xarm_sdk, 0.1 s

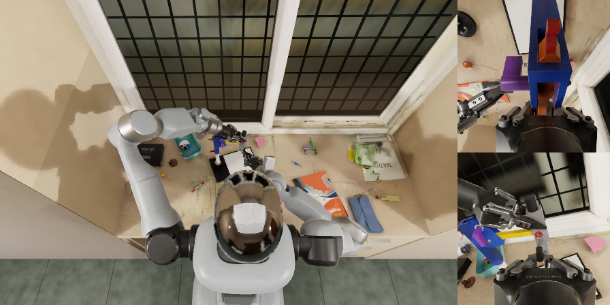R 484 -30 219, 79 34 -50, 17 -92 -35, 13. L 555 -28 235, 14 -69 -71, 98 20 0, 25. Camera -151 26 1309, 50 2 -86, 0 -100 -2
right.set_servo_cartesian([484.2, -30.3, 219.0, -145.1, -52.0, -18.1])
right.set_gripper_position(104)
left.set_servo_cartesian([554.9, -27.8, 235.4, -179.7, 45.0, 101.9])
left.set_gripper_position(212)

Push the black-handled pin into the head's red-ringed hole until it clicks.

right.set_servo_cartesian([484.8, -30.8, 219.7, -145.0, -52.1, -18.3])
right.set_gripper_position(0)
left.set_servo_cartesian([554.9, -27.8, 235.4, -179.7, 45.1, 101.9])
left.set_gripper_position(0)
